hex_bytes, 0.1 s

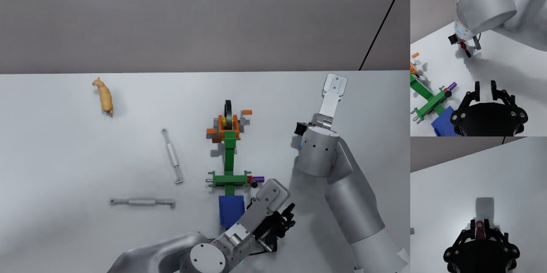R 257 999 511, 20 77 60, 95 -1 -30, 17. L 154 912 296, 63 48 61, 72 -7 -69, 21. Camera 1052, 0 90 44, 100 0 0

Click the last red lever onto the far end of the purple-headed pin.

7FB8097EE80B80B847FFF800800800800800800B70
